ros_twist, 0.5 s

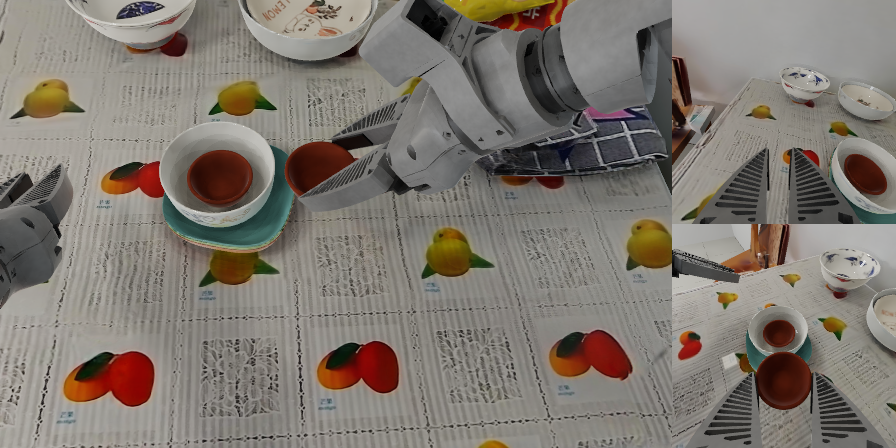R 586 63 132, 27 54 -80, 90 -45 0, 71. L 588 344 118, 83 4 -56, 15 -98 15, 27. Camera 265 110 574, 50 -9 -86, -7 -100 7

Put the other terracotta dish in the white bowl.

right_twist: {linear: {x: 0.065, y: 0.172, z: -0.018}, angular: {x: 0.01, y: 0.00, z: 0.18}}
right_gripper: {position: 0.064}
left_twist: {linear: {x: 0.000, y: 0.000, z: 0.000}, angular: {x: 0.00, y: 0.00, z: 0.00}}
left_gripper: {position: 0.028}
